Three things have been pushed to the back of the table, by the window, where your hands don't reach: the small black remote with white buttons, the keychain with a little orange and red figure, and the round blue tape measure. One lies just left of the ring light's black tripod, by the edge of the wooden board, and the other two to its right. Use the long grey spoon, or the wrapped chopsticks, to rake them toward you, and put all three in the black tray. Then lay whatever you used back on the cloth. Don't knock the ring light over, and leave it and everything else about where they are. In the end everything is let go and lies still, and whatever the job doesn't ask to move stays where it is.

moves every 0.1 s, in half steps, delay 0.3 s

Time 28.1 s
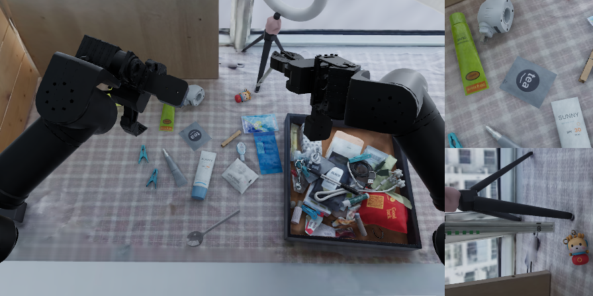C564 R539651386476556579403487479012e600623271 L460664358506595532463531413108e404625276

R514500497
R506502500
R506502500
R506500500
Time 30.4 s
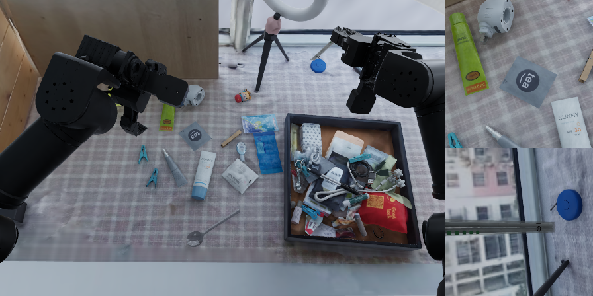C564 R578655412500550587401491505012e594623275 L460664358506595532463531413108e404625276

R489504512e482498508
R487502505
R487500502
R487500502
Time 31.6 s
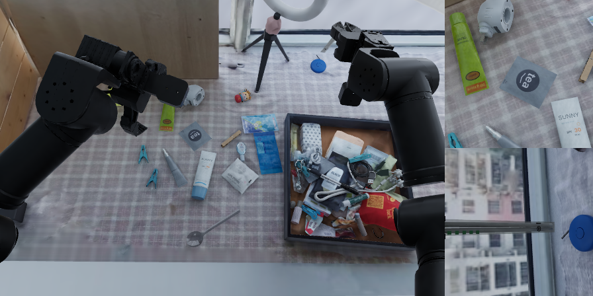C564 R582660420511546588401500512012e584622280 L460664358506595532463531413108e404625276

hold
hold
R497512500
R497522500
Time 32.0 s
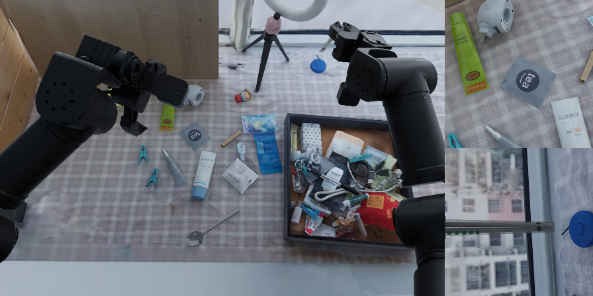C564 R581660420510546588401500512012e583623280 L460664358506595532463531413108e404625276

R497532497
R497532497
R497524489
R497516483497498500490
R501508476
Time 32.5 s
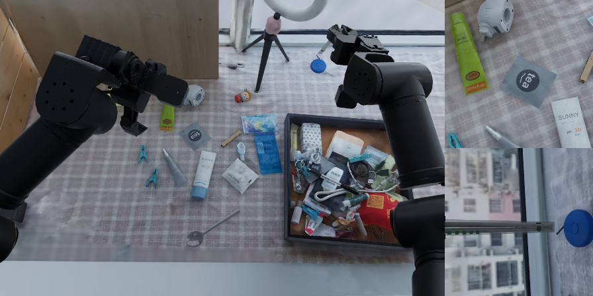C564 R581663420510546588401500512012e583624280 L460664358506595532463531413108e404625276

R510500471
R506502479
R508504477497502500490
R506502473
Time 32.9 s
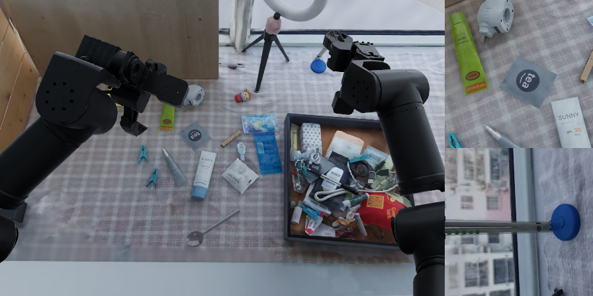C564 R578666417509547588401500511012e585627278 L460664358506595532463531413108e404625276

R508500480
R506500479497500500490
R505500472
R508498480
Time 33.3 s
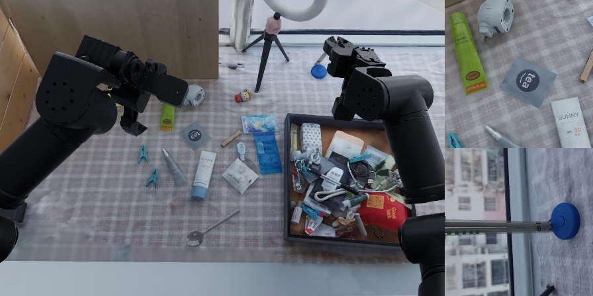C564 R578666413510548587401499511012e589630274 L460664358506595532463531413108e404625276

R508502477
R505500472497500500490
R506502476
R508500477
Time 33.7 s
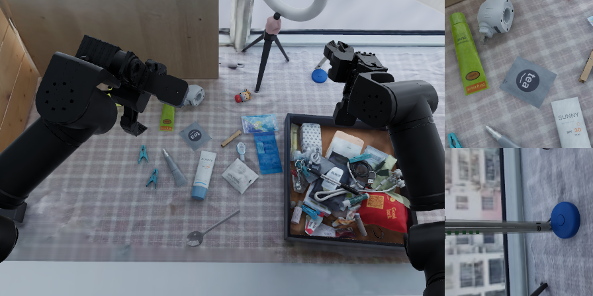C564 R578666408509549587401499511012e592632272 L460664358506595532463531413108e404625276

R508500471497502497490
R506500476
R505498477
R505500472497500500490
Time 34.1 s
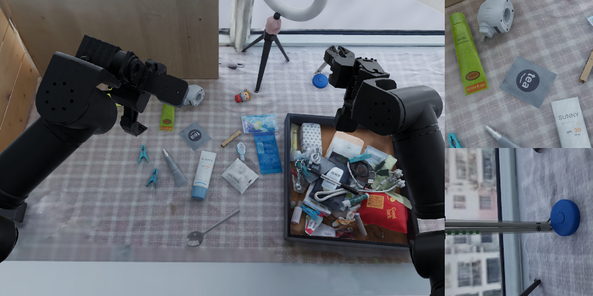C564 R577666403509550586401499511012e594634269 L460664358506595532463531413108e404625276

R506502476
R506500479
R506500473
R506502476497500500490
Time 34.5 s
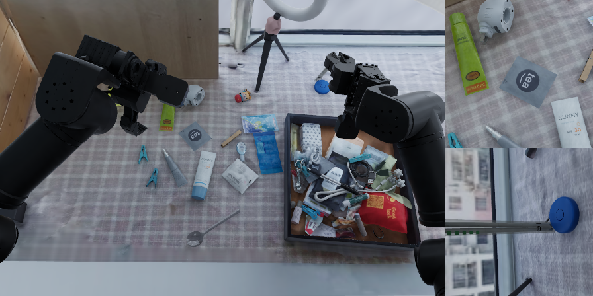C564 R576666399509551585401500511012e597636266 L460664358506595532463531413108e404625276

R505502477
R505498477
R507500484
R510492495
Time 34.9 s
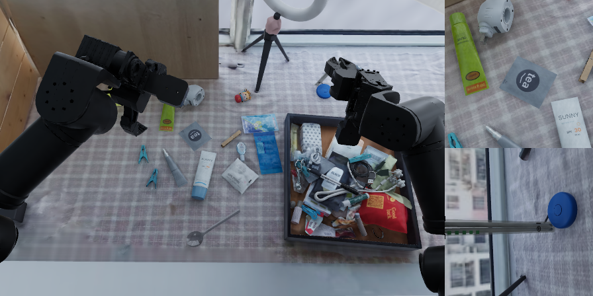C564 R576666394509552585401499511012e599637263 L460664358506595532463531413108e404625276

R509482503
R509472505
R507468504
R506474503
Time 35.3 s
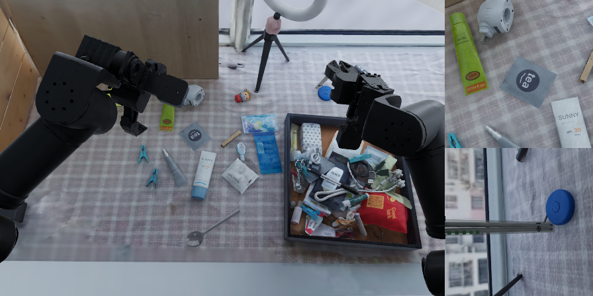C564 R576665392509552585401500511012e600638262 L460664358506595532463531413108e404625276

R504472501
R506472500
R504470501
R504482501
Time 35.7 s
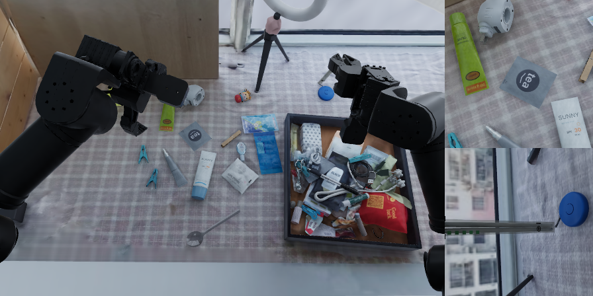C564 R576660393509552585401500511012e600636264 L460664358506595532463531413108e404625276

R503492500
hold
hold
R509496505e497496506
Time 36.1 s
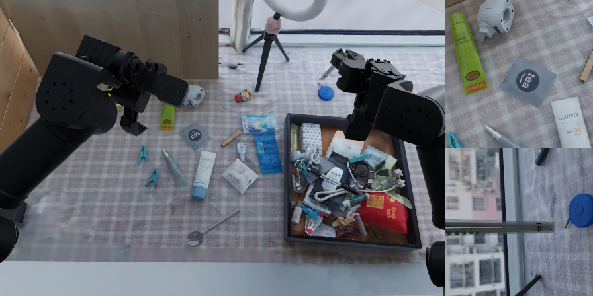C564 R577656393509552585401500511012e600634265 L460664358506595532463531413108e404625276

R527492520501506501490e493494510
R554486542506512503490e488492516
R570484555509514503490e481492520
R584486560510516504490e475490523
R588492558509514503490e472488526
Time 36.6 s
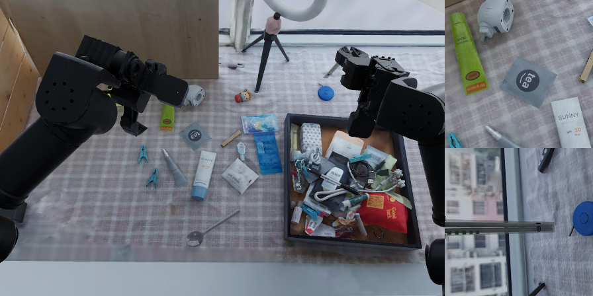C564 R581655396512552585401500514012e599633266 L460664358506595532463531413108e404625276

R589504551507512501490e471486528
R579514541504510501490e471484528
R563526532500508500490e471482528
R546528524497504500490e471480525
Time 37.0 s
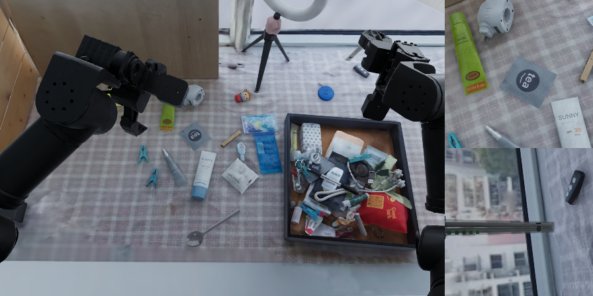C564 R599653407520546587403498523012e594631271 L460664358506595532463531413108e404625276

R532530516496502499490e475482521
R519524509e482486516
R506516505497498500490e488492510
R500506503e493494507
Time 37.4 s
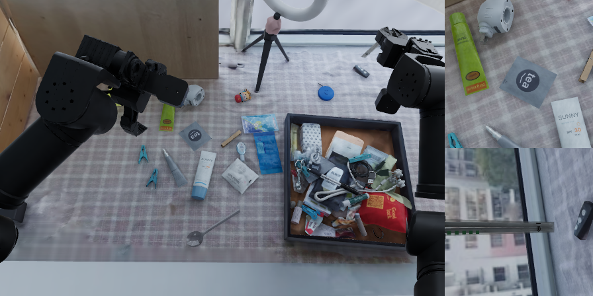C564 R612658413524546586404499527012e589628275 L460664358506595532463531413108e404625276

R497500503
R496502502
R496502502
hold
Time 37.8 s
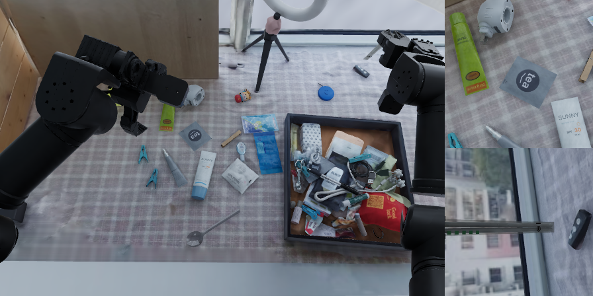C564 R614661414524547585404500527012e587627277 L460664358506595532463531413108e404625276

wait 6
R490506502503500500490
R479510502504500498490
R479516499504500498490
R486520500
R493526499
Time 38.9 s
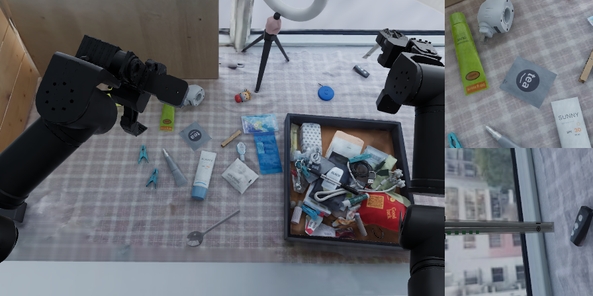C564 R613661415524546586404500527012e586628277 L460664358506595532463531413108e404625276

R494526495
R497524489
R497512480
R498506473499500501490
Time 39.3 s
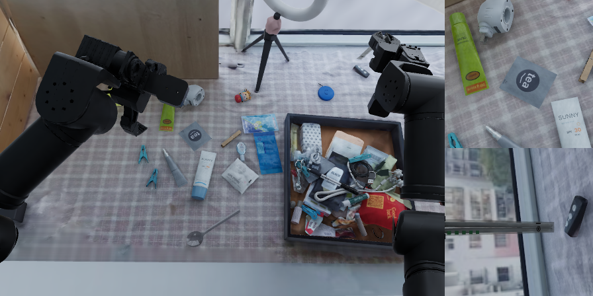C564 R610664415524544587404500527012e585631276 L460664358506595532463531413108e404625276

R506502467497502500490
R516500466496502499490
R511500477
R513498477
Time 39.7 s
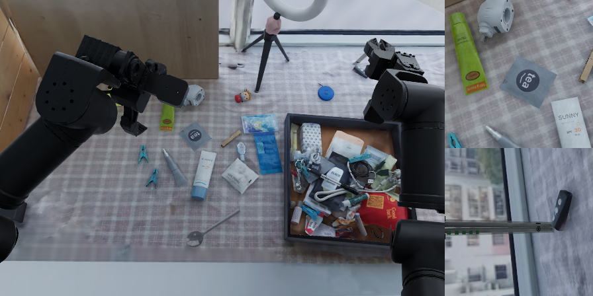C564 R607667411523545586404500526012e586636273 L460664358506595532463531413108e404625276

R510498471497502500490
R512500476
R509498476
R506500470497500500490
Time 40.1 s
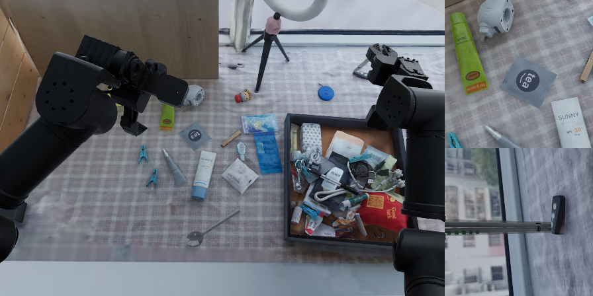C564 R608667406524546585404500527012e588639269 L460664358506595532463531413108e404625276

R508500474
R506498476
R502498472497502500490
R502500474
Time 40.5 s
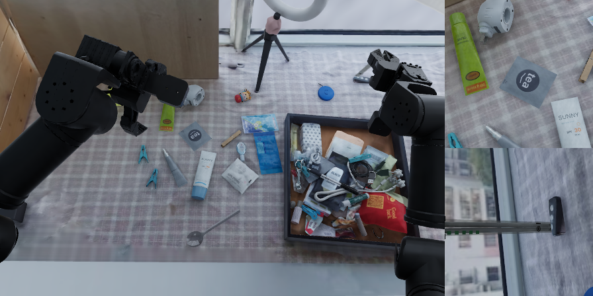C564 R607666402523548585404500527012e590642266 L460664358506595532463531413108e404625276

R501498476497500500490
R498500470
R501500476
R501500476497500500490
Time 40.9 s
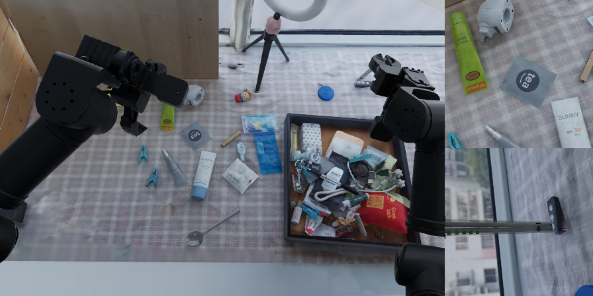C564 R607666397524549584404500527012e590644264 L460664358506595532463531413108e404625276

R499500472
R499498477
R498500476497500500490
R493500472
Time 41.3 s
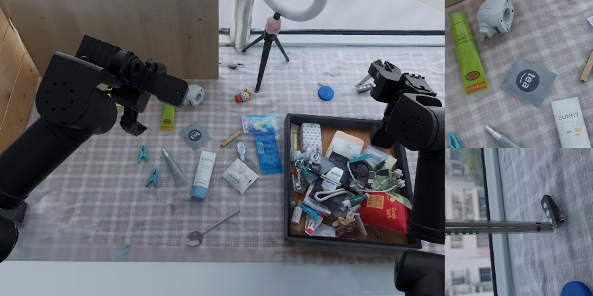C564 R606666392523550583404500527012e591646261 L460664358506595532463531413108e404625276

R494498478
R492504479496500502490
R492502476
R492498479
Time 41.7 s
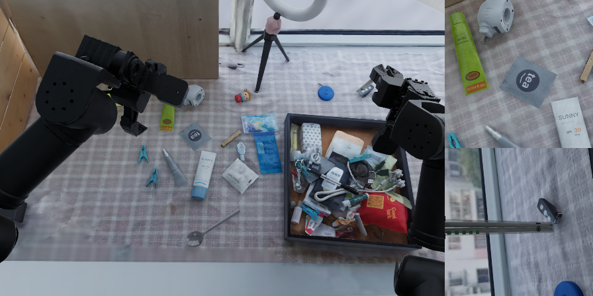C564 R605665387523551583404500527012e591648259 L460664358506595532463531413108e404625276

R497496489
R499492499
R499480501
R499472504e514482511
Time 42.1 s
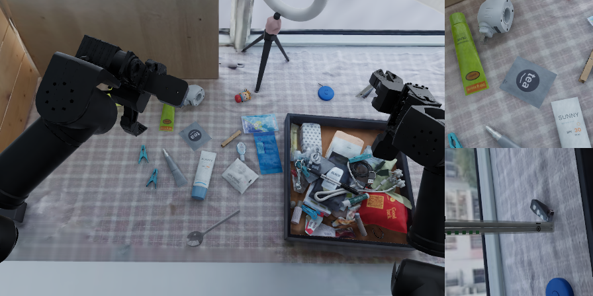C564 R604665384523553582404500527012e590650258 L460664358506595532463531413108e404625276

R500476503e516482507
R510474501
R508472500
R507470498
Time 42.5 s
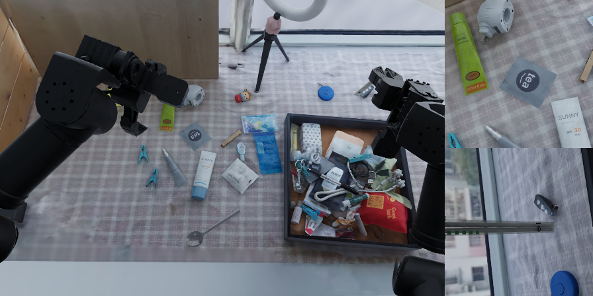C564 R603662384522553582404499527012e591648259 L460664358506595532463531413108e404625276

R507482498
R504492498e511492500
R504498498e511494497
R510500498
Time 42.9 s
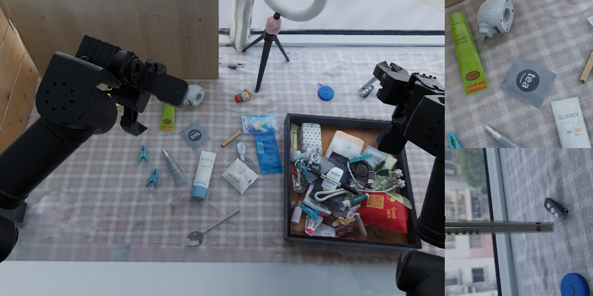C564 R604657384523553582404500527012e592646261 L460664358506595532463531413108e404625276

R507500498
R507498498
R508498497
R508498497
